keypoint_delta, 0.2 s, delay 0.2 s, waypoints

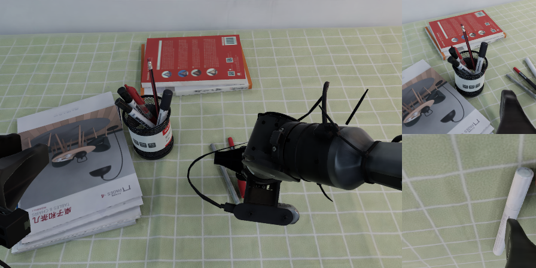R 81 500 315, 4 89 45, -99 -3 15, 21. L -174 251 181, 37 42 83, 91 0 -40, 26. Camera 558, -2 78 62, 100 3 0

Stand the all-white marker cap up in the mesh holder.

R501506499501500497510502496 L501500500503501498495500502
